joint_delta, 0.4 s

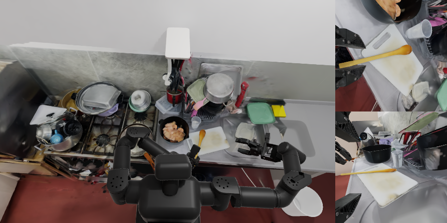R joints -67 -93 82 -74 -119 71 45, 363 -422 137, 39 81 -44, -19 -39 -90, 108. L joints -80 8 -109 -127 117 -7 86, 291 -157 84, 56 -31 -77, -48 -88 1, 41. Camera -154 10 1321, 54 2 -84, 4 -100 1

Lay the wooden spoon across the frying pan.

L510481487530490496489499
